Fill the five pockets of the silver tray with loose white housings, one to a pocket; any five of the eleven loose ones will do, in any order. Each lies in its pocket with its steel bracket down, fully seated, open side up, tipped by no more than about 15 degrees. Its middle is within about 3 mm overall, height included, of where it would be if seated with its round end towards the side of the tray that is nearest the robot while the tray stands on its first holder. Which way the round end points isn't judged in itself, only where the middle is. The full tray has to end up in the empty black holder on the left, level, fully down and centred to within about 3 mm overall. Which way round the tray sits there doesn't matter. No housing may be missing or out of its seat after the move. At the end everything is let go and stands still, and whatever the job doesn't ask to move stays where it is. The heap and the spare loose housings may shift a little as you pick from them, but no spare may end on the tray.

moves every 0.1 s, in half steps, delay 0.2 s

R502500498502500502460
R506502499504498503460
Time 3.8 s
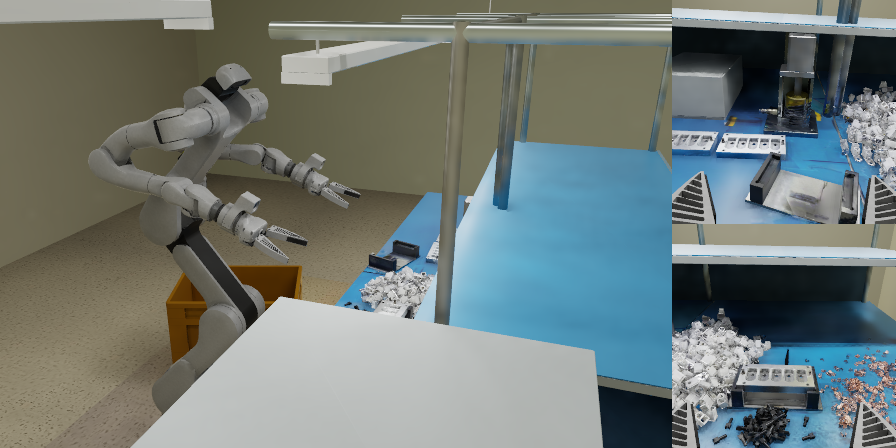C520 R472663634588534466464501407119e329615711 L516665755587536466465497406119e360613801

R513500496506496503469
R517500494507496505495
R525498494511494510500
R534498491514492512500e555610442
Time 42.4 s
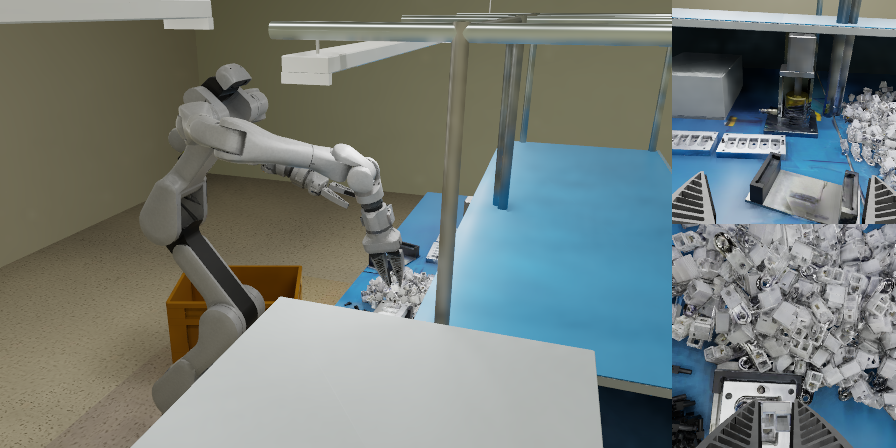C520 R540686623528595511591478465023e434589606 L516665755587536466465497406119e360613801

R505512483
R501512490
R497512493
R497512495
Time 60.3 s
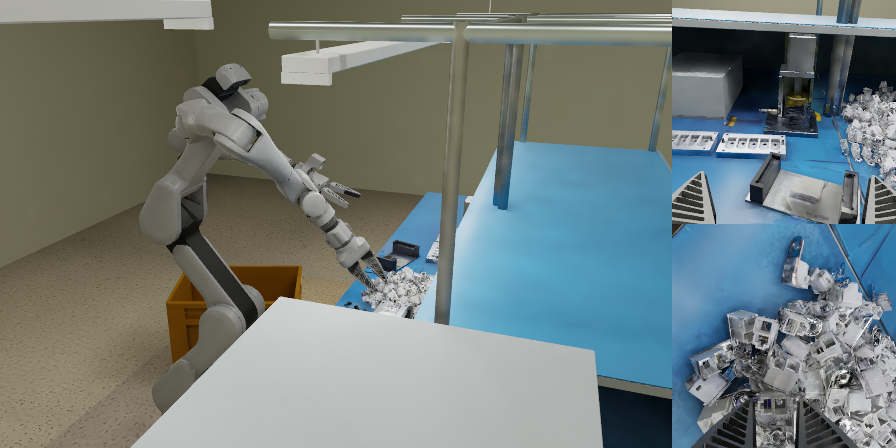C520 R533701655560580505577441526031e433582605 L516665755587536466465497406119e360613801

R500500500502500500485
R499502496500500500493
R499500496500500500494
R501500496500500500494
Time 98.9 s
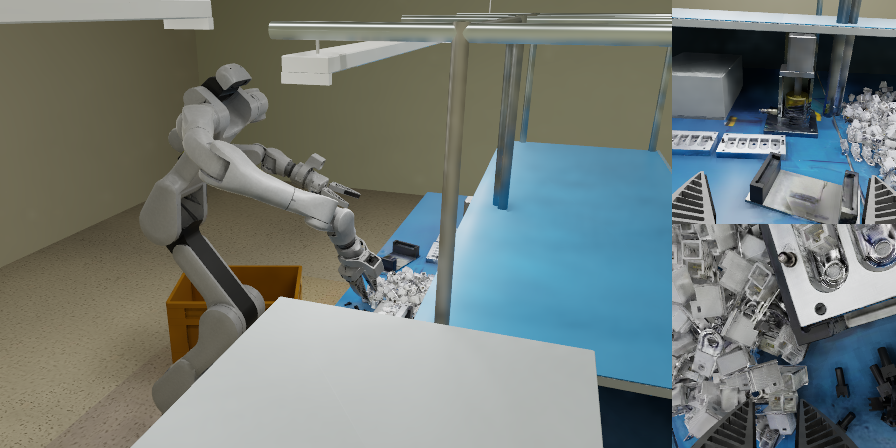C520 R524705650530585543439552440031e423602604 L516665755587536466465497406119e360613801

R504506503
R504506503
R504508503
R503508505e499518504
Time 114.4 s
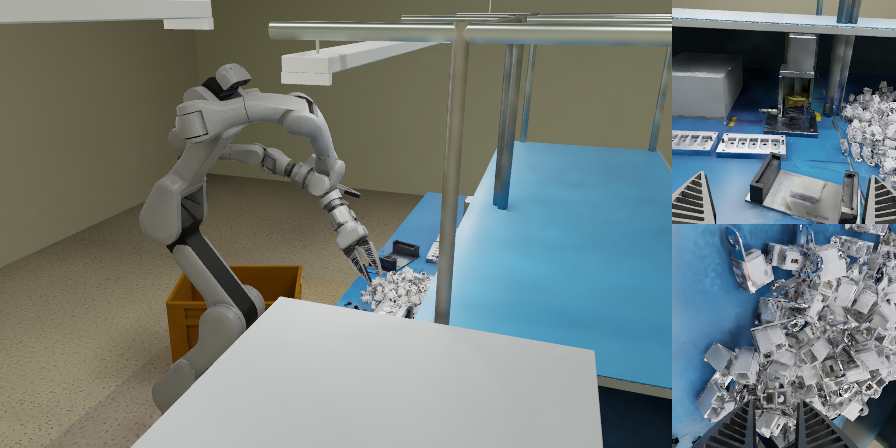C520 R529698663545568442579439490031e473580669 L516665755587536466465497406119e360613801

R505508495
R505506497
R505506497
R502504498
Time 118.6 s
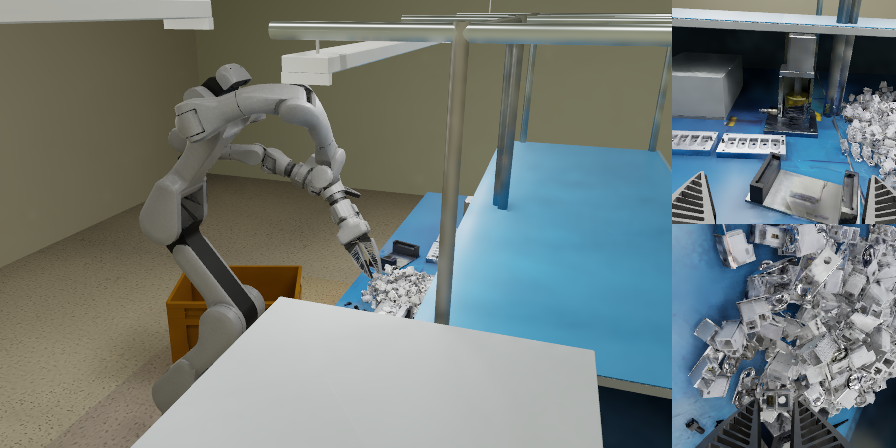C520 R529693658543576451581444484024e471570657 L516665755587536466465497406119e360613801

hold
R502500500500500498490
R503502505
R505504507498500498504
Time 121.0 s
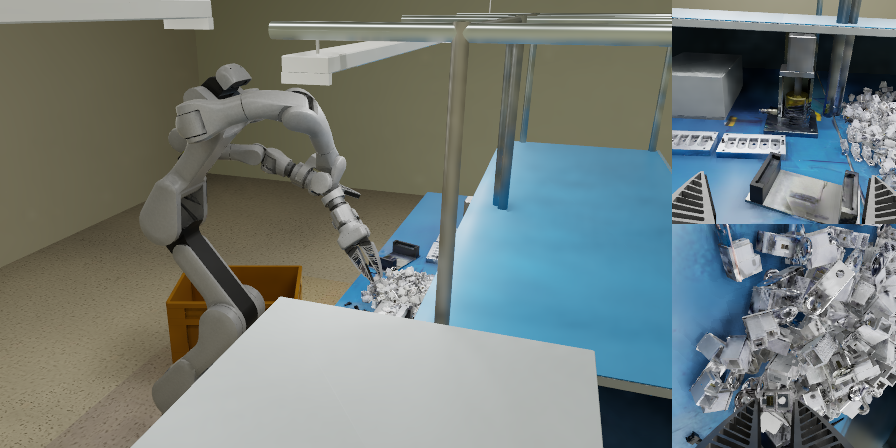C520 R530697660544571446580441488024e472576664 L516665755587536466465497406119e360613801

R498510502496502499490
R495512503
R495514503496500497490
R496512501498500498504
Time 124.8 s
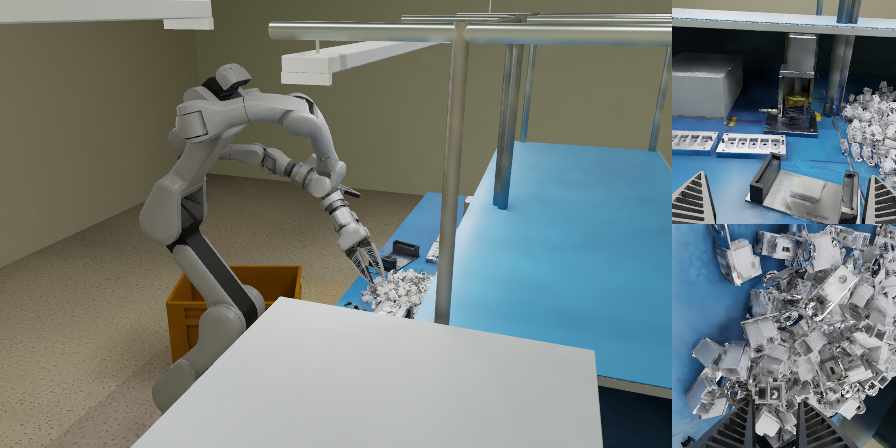C520 R531697661546567442578438490032e472579668 L516665755587536466465497406119e360613801

R510472516512508490487
R517476519519514485495
R521480521523518483500
R525482522527522482500
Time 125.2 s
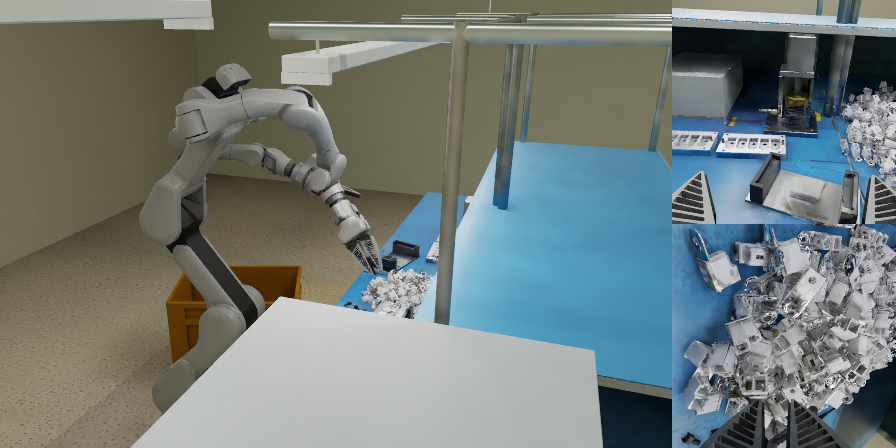C520 R532692664546569444573435480018e472574666 L516665755587536466465497406119e360613801

R525484520527522480500
R528486518527522480500e494468485
R527488520527524482500e495466493
R533482521525524482500
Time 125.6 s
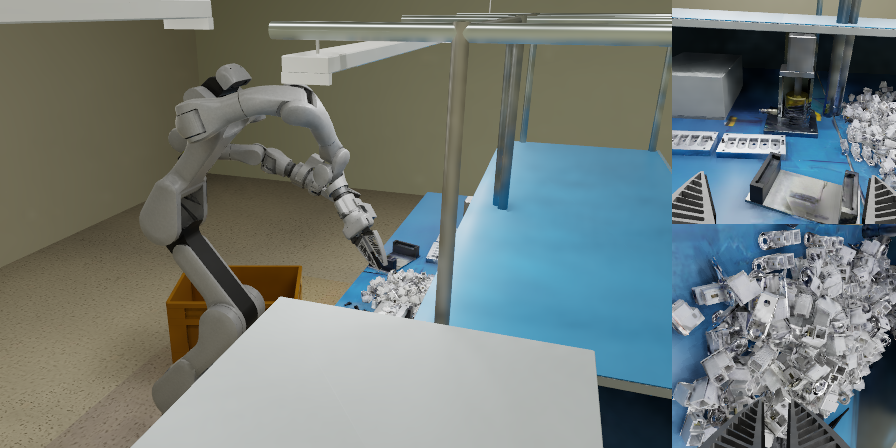C520 R535690668547573450562432459018e471571661 L516665755587536466465497406119e360613801

R533486521527524482500
R533488521527524482500
R530492519527524484500e495478491
R525496520528524486500e494478497
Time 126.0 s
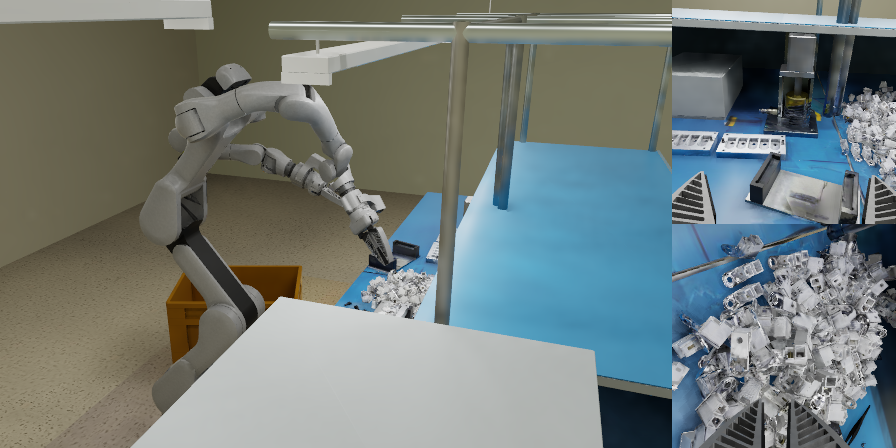C520 R541688672548576455544436438018e471567658 L516665755587536466465497406119e360613801

R535488522527524484500
R533492519527524484500
R533496521526526486500
R527500520528526488500e499496496
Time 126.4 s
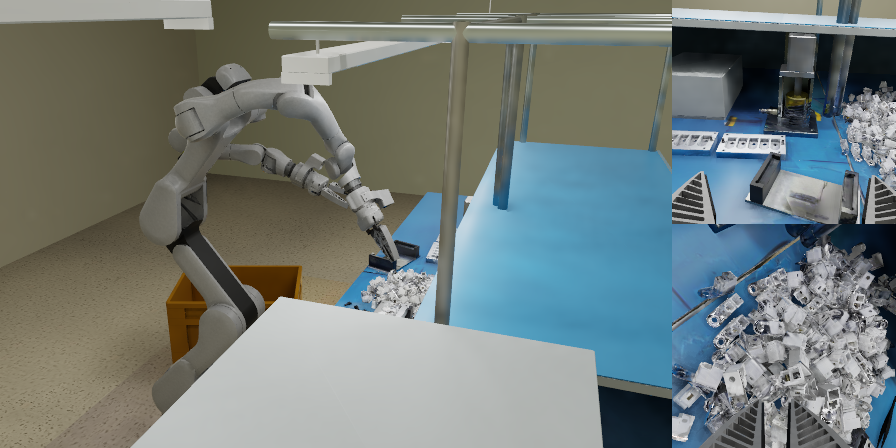C520 R548687676549579463523447418018e470565655 L516665755587536466465497406119e360613801

R531500521528526486500e498496498
R539494520526526486500
R537498522528526488500
R533508523528526490500
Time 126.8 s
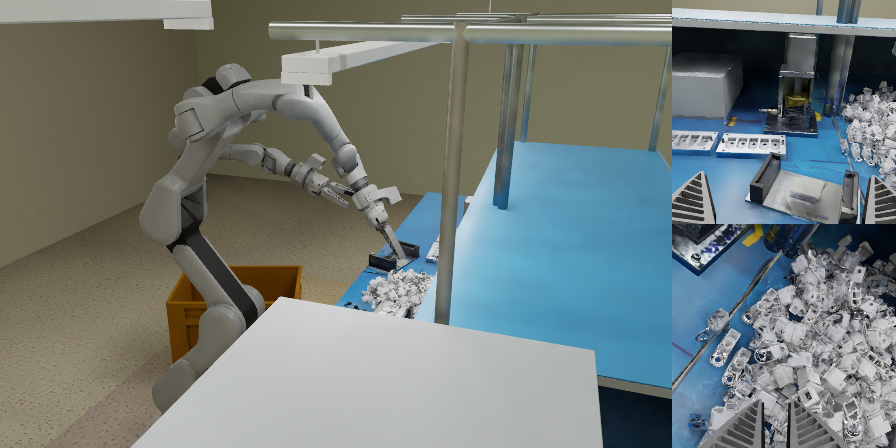C520 R552687679549581468505461408018e469566653 L516665755587536466465497406119e360613801

R531512523528526490500
R535518525529528492500
R537522524529528492500
R541530520523522493500
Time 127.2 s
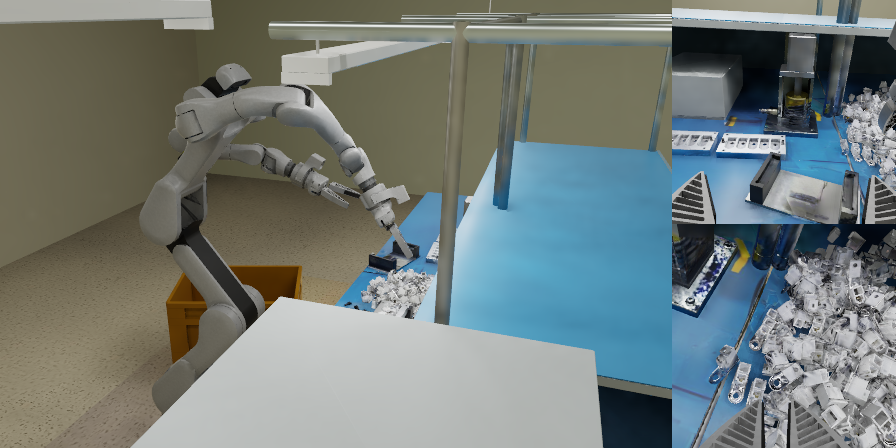C520 R559688683550583475485480403018e469572650 L516665755587536466465497406119e360613801

R538536518517516496500
R532534519512512498500
R520526517510508500500e499552504
R513524510506502499500e498546500
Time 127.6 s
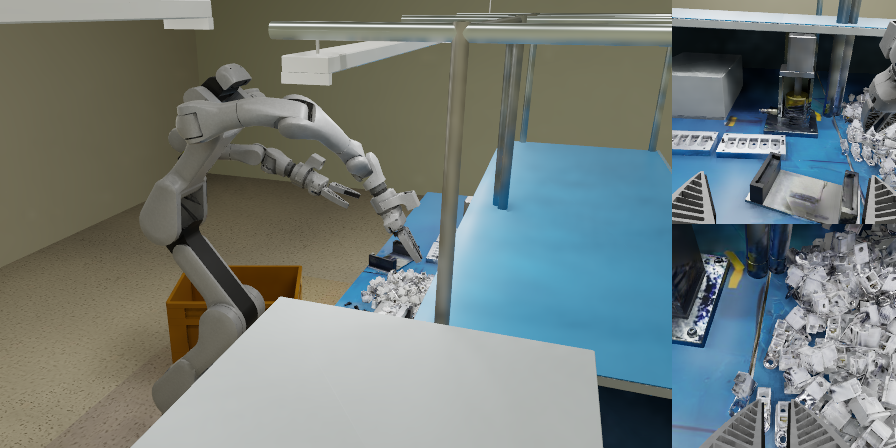C520 R568694686550584480469495405018e470582651 L516665755587536466465497406119e360613801

R509528493
R509522497
R508516499
R508514501
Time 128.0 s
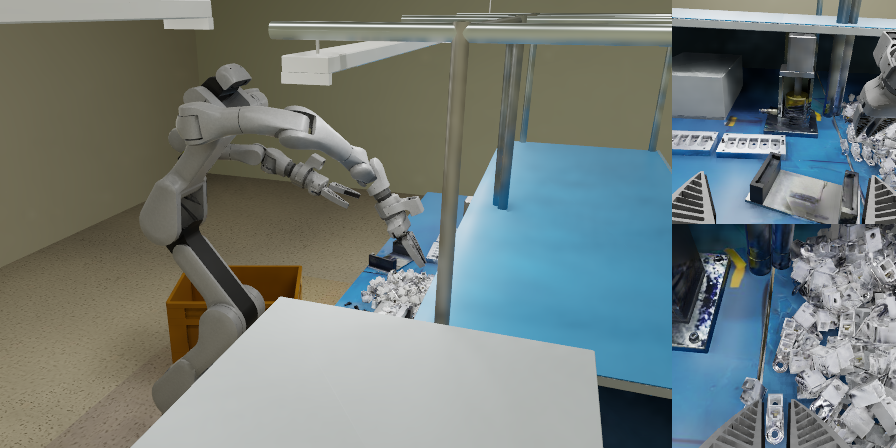C520 R570698687550585482468498405018e470589651 L516665755587536466465497406119e360613801

R508512501
R506510501
R506510501
R506510501e497524506
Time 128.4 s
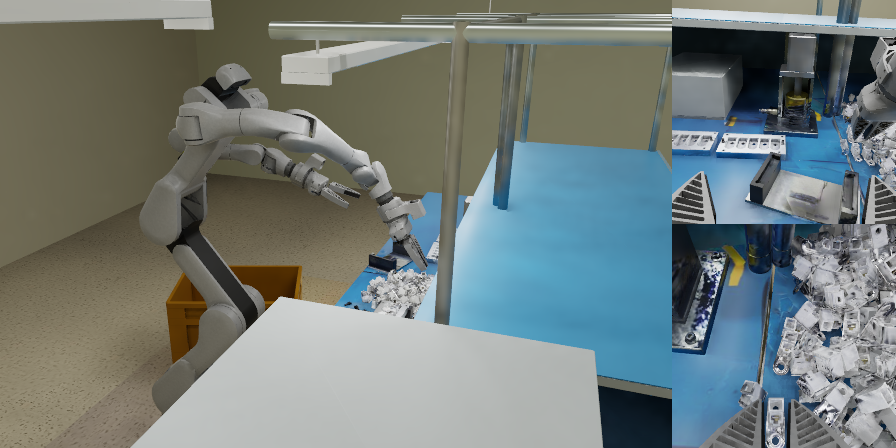C520 R571700687550585482468499405018e470591653 L516665755587536466465497406119e360613801

R504508501e497522504
R500508498
hold
R502498502
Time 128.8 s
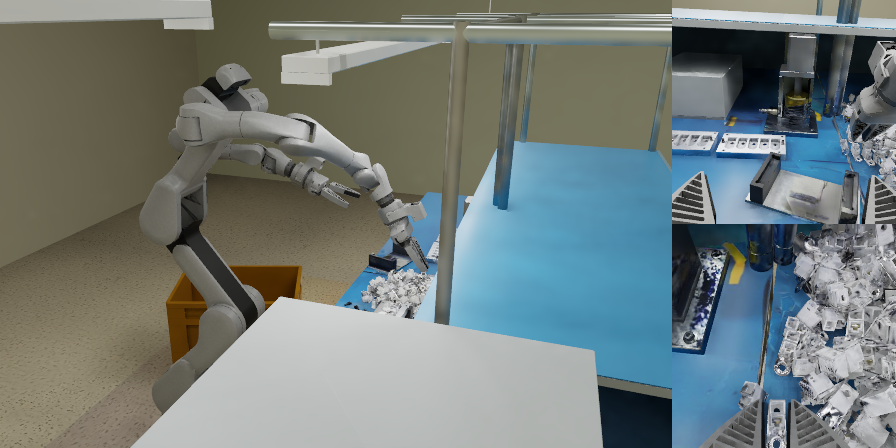C520 R572702687550585482468498405018e470594653 L516665755587536466465497406119e360613801

R501498504
R501498504
hold
hold
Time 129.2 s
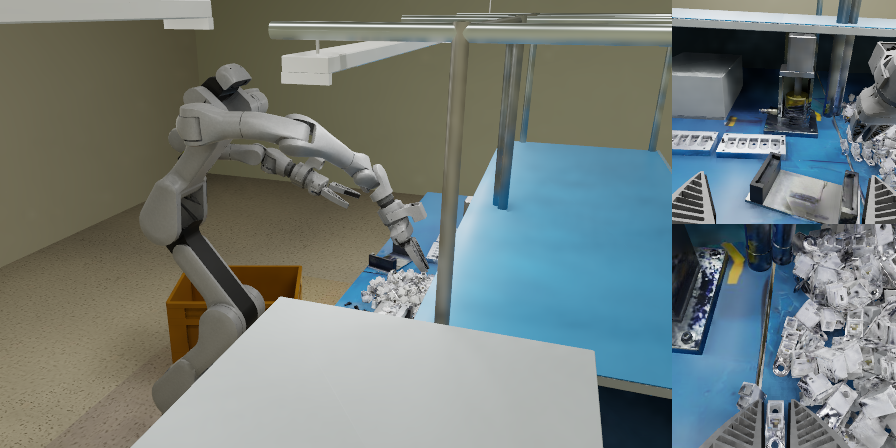C520 R572702687550585482468498405018e470594653 L516665755587536466465497406119e360613801

hold
R502504500
R504506499
R509508497
R507506497
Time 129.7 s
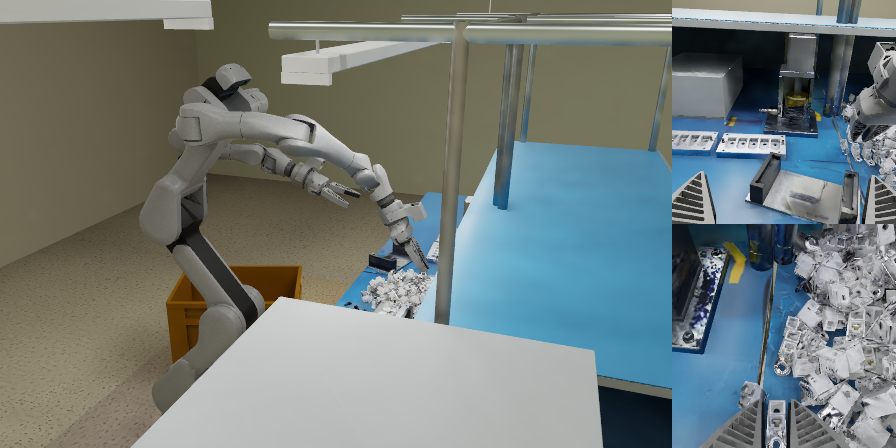C520 R572703687550585482469498405018e470595653 L516665755587536466465497406119e360613801

R505508497
R507510497
R507512495
R505508495
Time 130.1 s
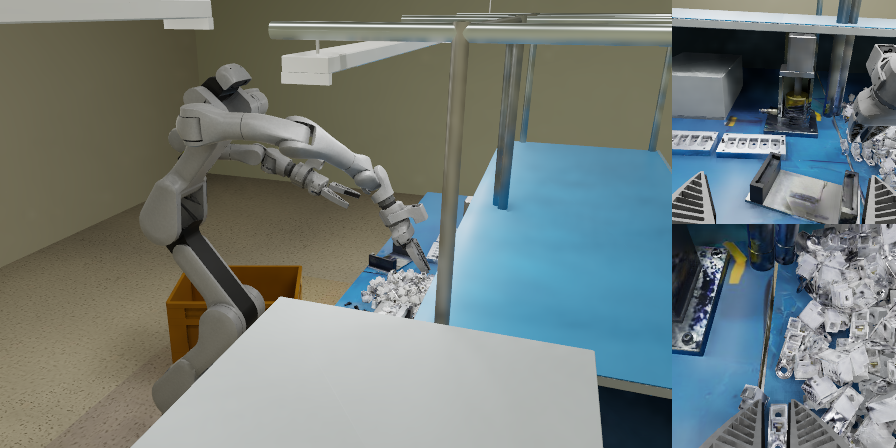C520 R573704687550585482469498405018e470596654 L516665755587536466465497406119e360613801

R505508495
R505510495
R505512495
R505508495
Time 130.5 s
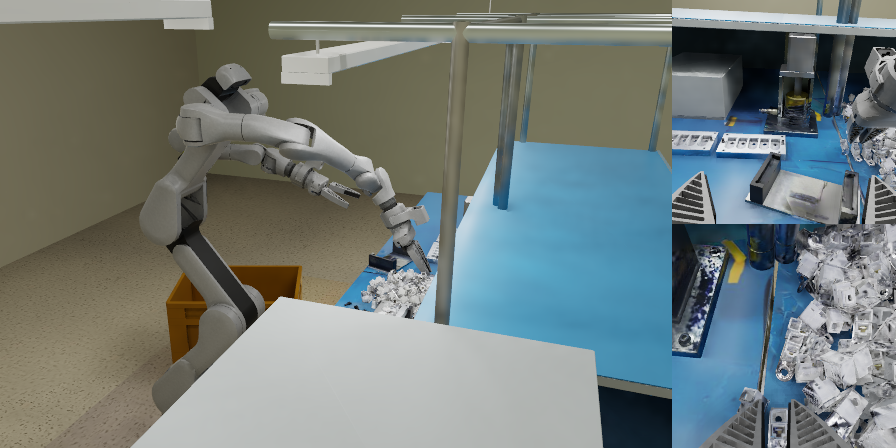C520 R574705687550585482469498405018e469598655 L516665755587536466465497406119e360613801

R505508495
R507508495
R505510495
R505510495
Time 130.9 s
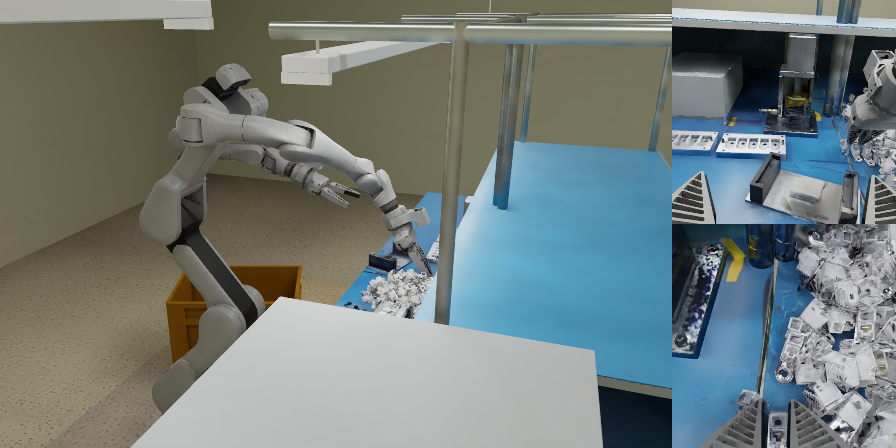C520 R575707686550585482469498405018e469599656 L516665755587536466465497406119e360613801

R505510495e497520508
R505506497e497516506
R499506494
R501500494
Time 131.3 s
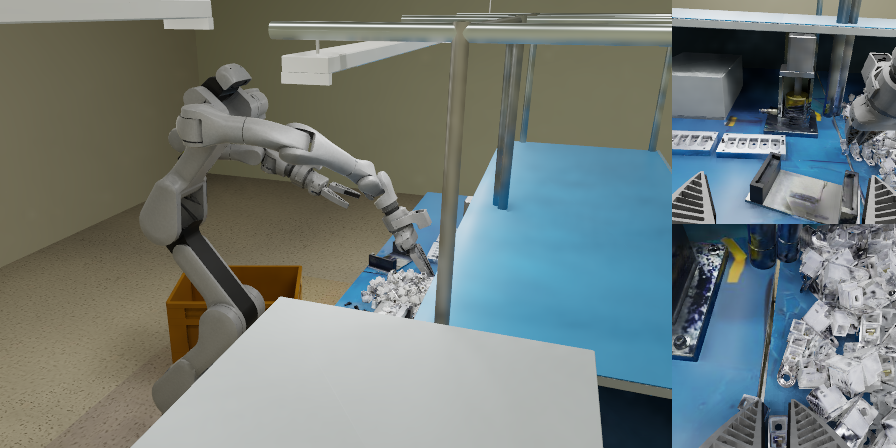C520 R576708686550585482469498405018e469601657 L516665755587536466465497406119e360613801

R501500496
R501500496
R501500496
R501500496
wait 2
R500500498500502500490
R500500498500502500490
R500500502500500500495
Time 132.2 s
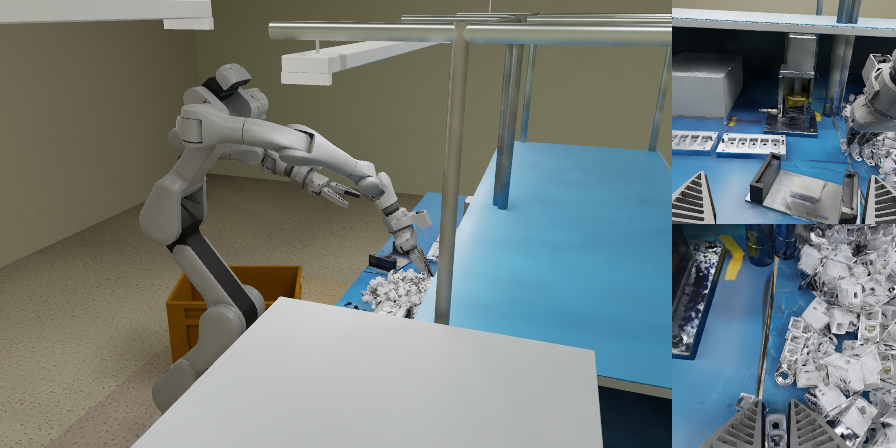C520 R576709685550585482468498405013e469602657 L516665755587536466465497406119e360613801

R500500502500500500495
R500500502500500500495
R506484499
R513466496498500498490
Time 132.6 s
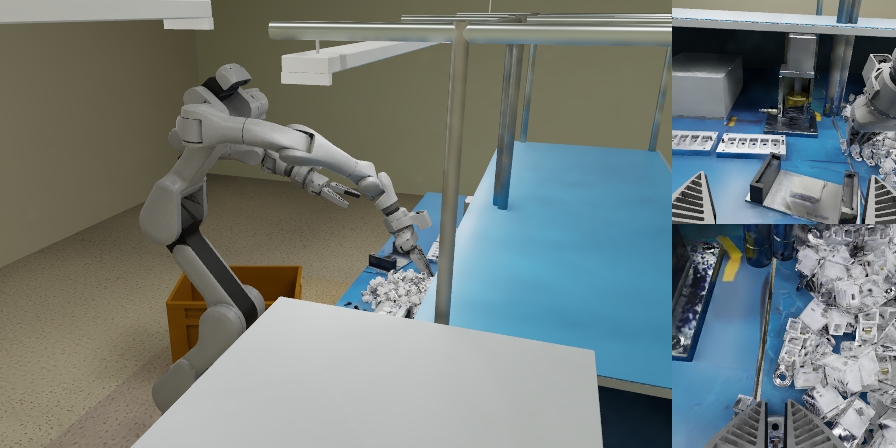C520 R576709685550585482468498405013e469602658 L516665755587536466465497406119e360613801

R515454496
R508452499
R505440497501500496490
R501426494
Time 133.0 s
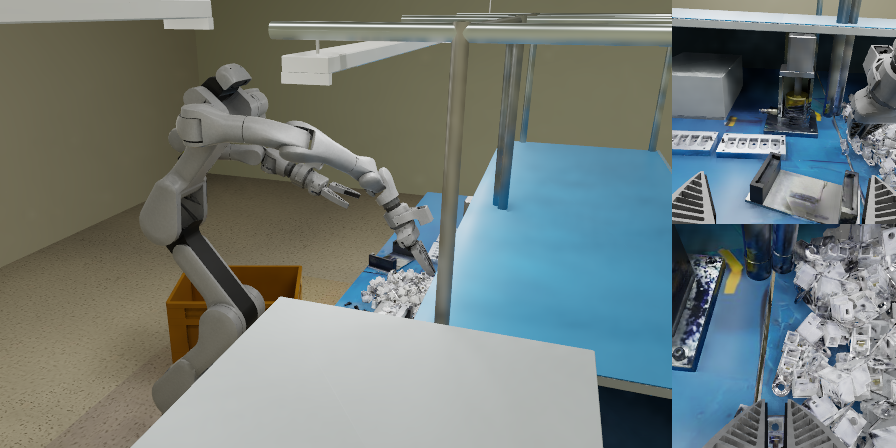C520 R577704685550584481468497405013e469599656 L516665755587536466465497406119e360613801

R491412480
R480404469501502494490
R470410445501502492490
R462422428503502492490
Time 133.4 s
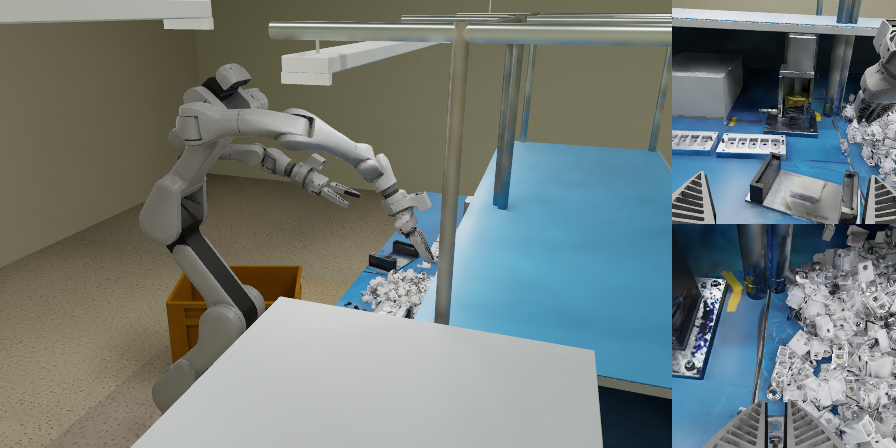C520 R575691683551584481468498405013e469589649 L516665755587536466465497406119e360613801

R468442418503502492490
R475458423501502492490
R476468430501502494490
R488476460
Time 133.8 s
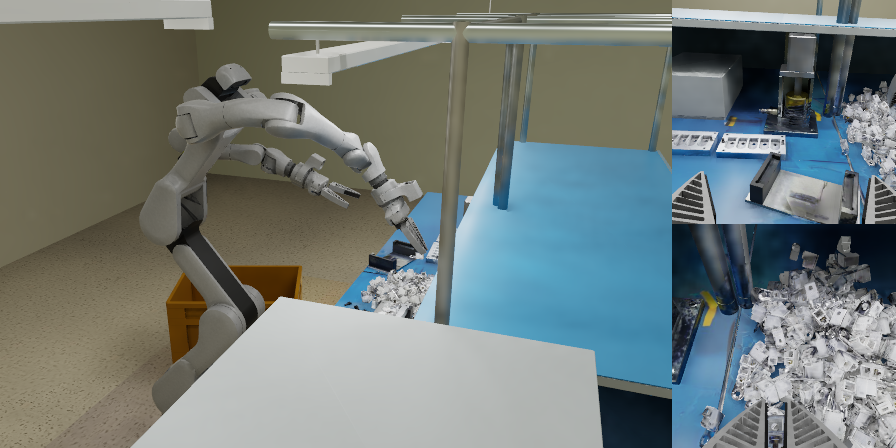C520 R567679670554582482467501406013e462577633 L516665755587536466465497406119e360613801

R490480458503502494490e472468470
R482484445503500492490e462466460
R478478432503502492490
R490480458501500494490
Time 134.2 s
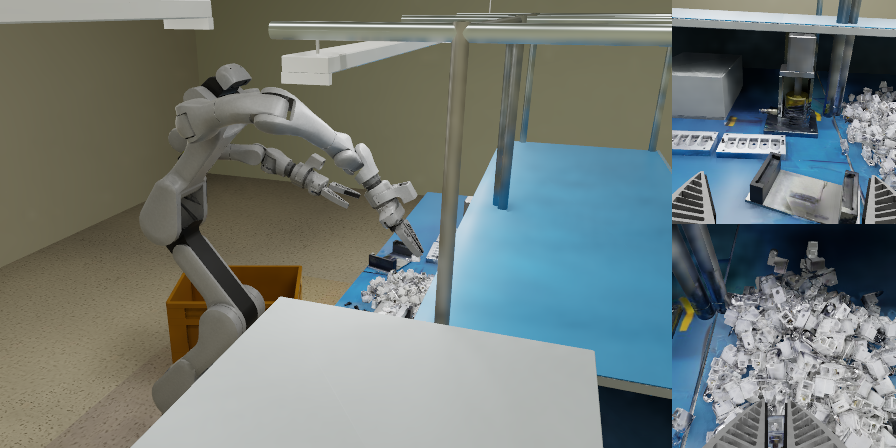C520 R562677660556581483466503406013e456572624 L516665755587536466465497406119e360613801

R490486458501500494490
R482492445501500494490
R476492430503502494490
R490488458
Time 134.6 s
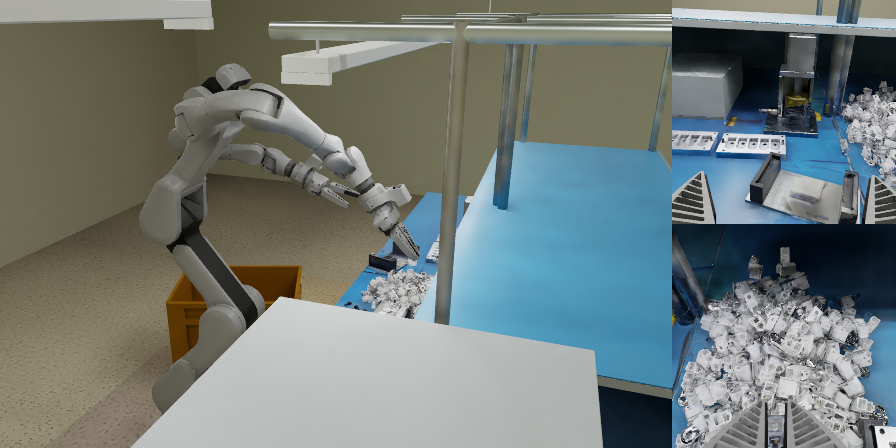C520 R558676650558580483466505406013e448569617 L516665755587536466465497406119e360613801

R490490458501500494490
R482498447501498494490
R476498432503502494490
R488492458
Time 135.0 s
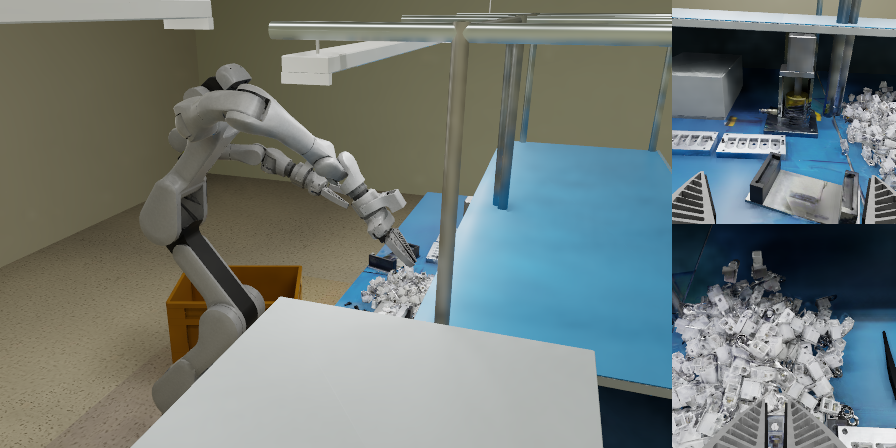C520 R554676639560578484465508407013e440569610 L516665755587536466465497406119e360613801

R486500459501500496490
R479508450501498494490
R473512437e438524470
R486502459e456520481
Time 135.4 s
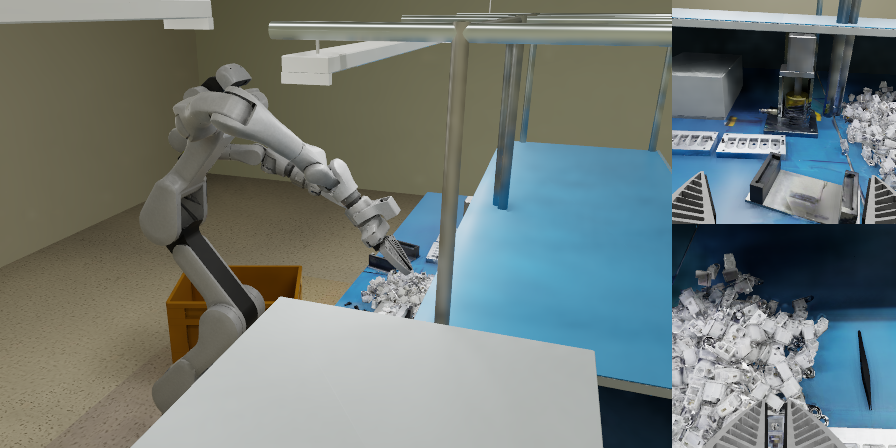C520 R549678628562577484464510407013e431570605 L516665755587536466465497406119e360613801

R480512459504502499490
R476518448
R470520433503500496490
R487506455
